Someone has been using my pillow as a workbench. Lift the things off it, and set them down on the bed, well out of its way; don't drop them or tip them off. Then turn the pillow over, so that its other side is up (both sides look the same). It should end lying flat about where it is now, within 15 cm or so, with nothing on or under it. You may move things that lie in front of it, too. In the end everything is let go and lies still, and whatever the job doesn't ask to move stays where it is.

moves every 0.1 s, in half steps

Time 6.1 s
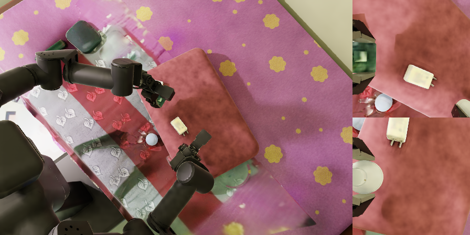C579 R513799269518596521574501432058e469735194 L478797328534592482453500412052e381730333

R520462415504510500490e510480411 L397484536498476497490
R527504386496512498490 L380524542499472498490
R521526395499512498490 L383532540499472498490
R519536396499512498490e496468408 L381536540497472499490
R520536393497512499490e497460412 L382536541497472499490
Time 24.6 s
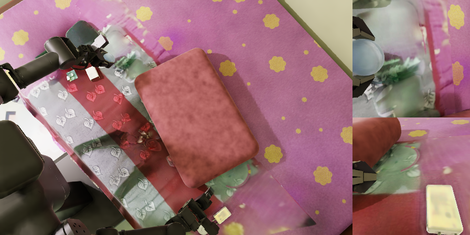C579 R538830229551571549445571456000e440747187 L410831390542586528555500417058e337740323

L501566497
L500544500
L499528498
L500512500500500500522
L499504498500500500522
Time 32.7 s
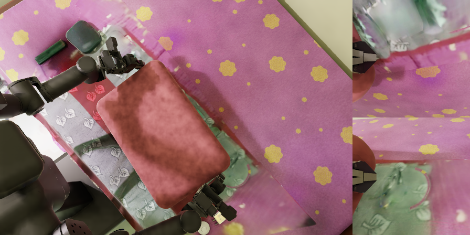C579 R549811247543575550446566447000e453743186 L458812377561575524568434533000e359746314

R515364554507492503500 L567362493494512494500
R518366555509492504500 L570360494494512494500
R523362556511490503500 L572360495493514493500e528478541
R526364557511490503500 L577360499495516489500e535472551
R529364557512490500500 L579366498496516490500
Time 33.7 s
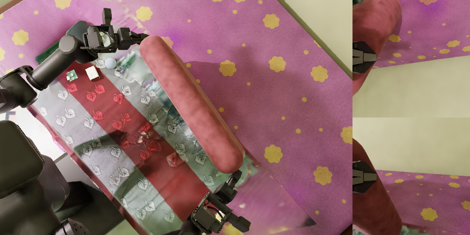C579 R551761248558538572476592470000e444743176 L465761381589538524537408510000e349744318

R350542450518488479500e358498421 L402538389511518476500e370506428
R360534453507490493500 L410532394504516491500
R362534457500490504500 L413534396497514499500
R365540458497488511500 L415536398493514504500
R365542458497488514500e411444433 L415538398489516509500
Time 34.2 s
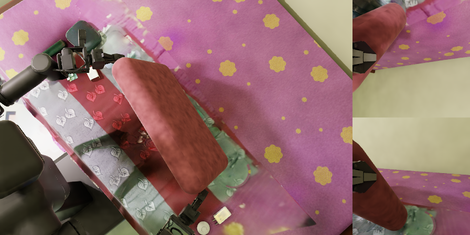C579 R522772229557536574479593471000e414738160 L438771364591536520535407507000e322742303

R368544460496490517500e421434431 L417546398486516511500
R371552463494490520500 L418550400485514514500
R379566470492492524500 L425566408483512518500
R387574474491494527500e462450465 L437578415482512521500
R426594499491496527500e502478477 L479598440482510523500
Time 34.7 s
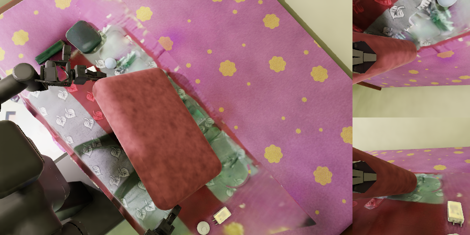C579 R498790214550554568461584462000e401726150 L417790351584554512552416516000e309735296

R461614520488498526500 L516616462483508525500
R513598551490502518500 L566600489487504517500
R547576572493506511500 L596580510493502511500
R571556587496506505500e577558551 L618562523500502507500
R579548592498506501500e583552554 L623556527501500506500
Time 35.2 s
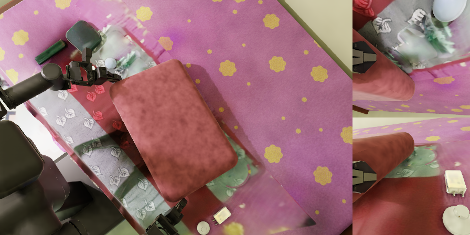C579 R509815220548568555447573456000e414736158 L432814359573567513564427521000e329744305

R578546590497504499500 L623552527500500504500
R575546590496504500500 L622550525500500504500
R559540579500502500500 L601542514499502503500
R541534569503500501500 L584538502498504501500
R522536557503500501500 L563540491
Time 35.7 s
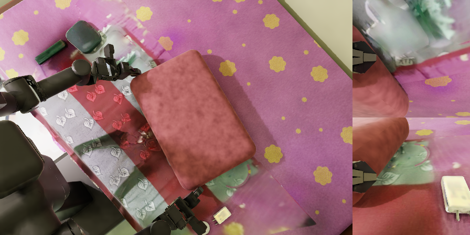C579 R525827230552572547445570454000e430744171 L451826371568571518567430522000e354746315

R517534553 L557538485499506498500
R501522542504496502500e528502518 L534530472497506502500
R482512532503496505500e511500503 L518520458494508501500
R477506531503494505500 L513514457494508501500
R478504528503494505500 L513512457494508501500
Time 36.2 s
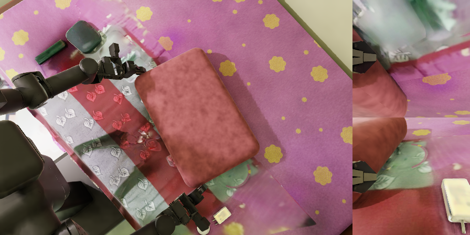C579 R530830233554571546445571456000e436745175 L456829374569570520567428521000e362744319

R478504528504494502500 L513512457494508501500
R478504528504494502500 L513512457496508500500
R478504528504494502500 L511512458496508500500
R478504528503494505500 L513512457494508501500
R478504528503494505500 L513512457494508501500
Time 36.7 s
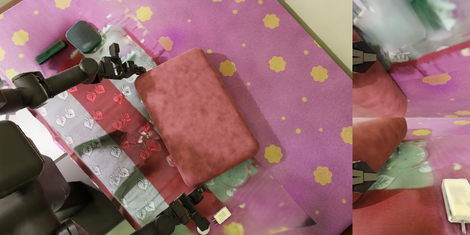C579 R530830233554571546445571456000e436745175 L456829374569570520567429521000e362744319

R478504528504494502500 L511512458494508499500
R478502528504494502500 L511512458494508499500
R478504528505494504500 L511512458494508501500
R478504528505494504500 L511510458494508501500
R478504528505494504500 L511510458494508501500
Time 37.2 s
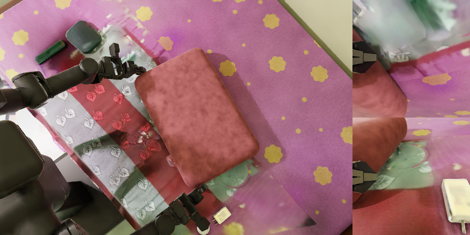C579 R530830233554570546445571456000e436745175 L456829374569570520567429521000e362744319

R478504528503494505500 L511512458496508500500
R492504503503494505500 L498512482496508500500
R505502478504494502500 L485512507494508501500
R505490452 L463498521494506501500
R504476431 L448480533
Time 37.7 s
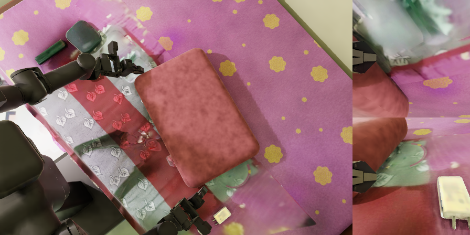C579 R530829228551570549445571456000e436743170 L452829376569571515567429521000e359743322

R478446424498500501540 L428446524503500501540
R454422427500500500540 L416420501503500501540
R439414430499500498540 L409414484500500500540
R436414432499500498540 L408414482500500500540
R446428444500500500540 L427430485502500499540
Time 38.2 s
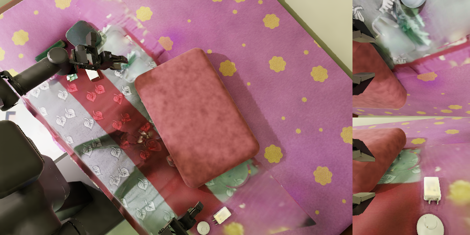C579 R519810211551570549445571456063e421734153 L431809376569571515568429521061e334743316

R455446455498500501540 L440446488503500501540
R476470477500500500535 L469470491500500500537
R493490493500500500522 L488490500502500499524
R500496500500500500510 L500498500500502500512
hold
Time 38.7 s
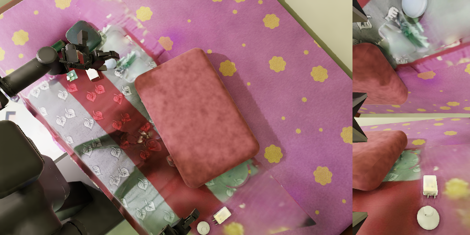C579 R514805207551571549445570455106e415730149 L426804375569570515567429521106e327741313

hold
hold
hold
hold
hold
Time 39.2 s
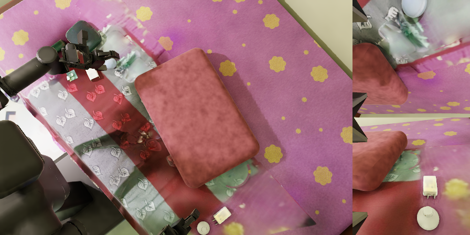C579 R514804207551571549445571455106e415730149 L426804375569571515568429521106e327741313

hold
hold
hold
hold
hold
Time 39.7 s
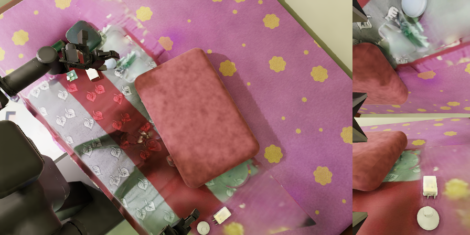C579 R514804207551571549445571455106e415730149 L426804375569571515568429521106e327741313

hold
hold
hold
hold
hold
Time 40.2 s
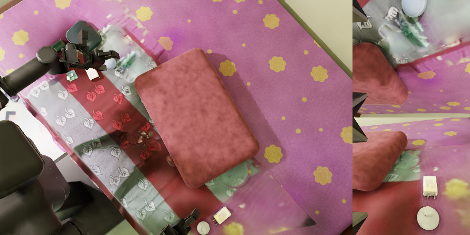C579 R514804207551571549445571455106e415730149 L426804375569571515568429521106e327741313

done
